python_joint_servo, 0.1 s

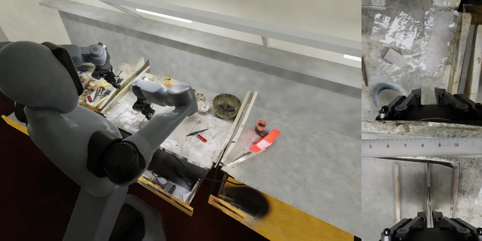R joints -152 -88 99 77 -15 19 -64, 482 115 15, 13 8 -99, -16 99 5, 10. L joints 121 21 -87 -110 22 -37 64, 482 333 179, 29 7 -95, -17 99 2, 22. Camera -191 -534 1009, 57 35 -74, 52 -85 0
right.servo_j([-2.652, -1.537, 1.722, 1.339, -0.255, 0.335, -1.111])
right.gripper.move(0.010)
left.servo_j([2.108, 0.364, -1.512, -1.913, 0.390, -0.647, 1.123])
left.gripper.move(0.022)

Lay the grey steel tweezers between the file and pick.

right.servo_j([-2.648, -1.534, 1.727, 1.341, -0.252, 0.339, -1.115])
right.gripper.move(0.030)
left.gripper.move(0.024)
